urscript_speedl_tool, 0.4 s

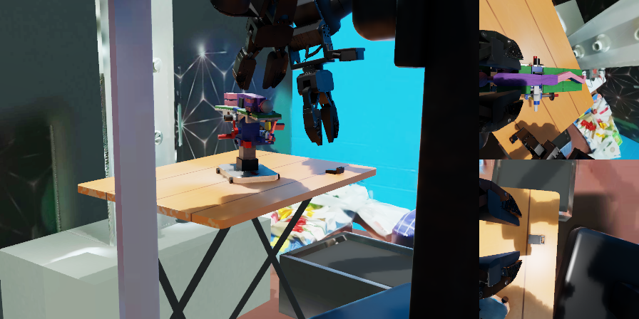R 202 236 1417, 18 97 -14, -59 -1 -81, 44. L 35 97 1307, -18 84 51, 93 -2 36, 35. Camera 311, 0 20 98, 100 0 0

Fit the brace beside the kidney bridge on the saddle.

speedl(in_tool([0.002, 0.003, 0.025, 0.01, 0.05, 0.12]), a=5) # right
rq_move(117) # right
speedl(in_tool([-0.001, 0.001, 0.000, 0.00, 0.00, 0.00]), a=5) # left
rq_move(142) # left
